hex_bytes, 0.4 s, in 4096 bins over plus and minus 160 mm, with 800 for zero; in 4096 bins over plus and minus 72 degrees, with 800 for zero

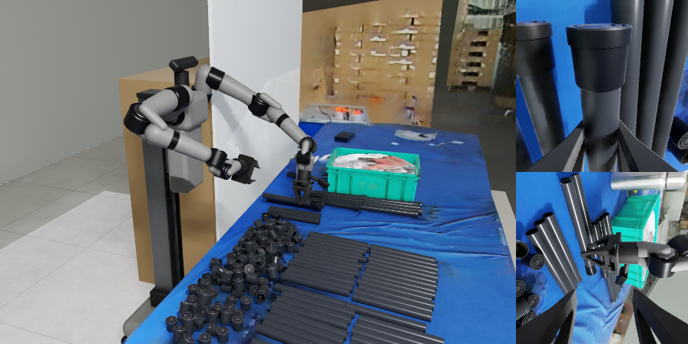R -11 609 1649, 55 48 69, 31 -88 36, 46. L 180 777 1764, -12 96 -25, -40 -28 -88, 24. Camera 826, 0 34 94, 100 0 0

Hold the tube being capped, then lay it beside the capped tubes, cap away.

8008008008008008007737FE77C91F7FF7FE803E40
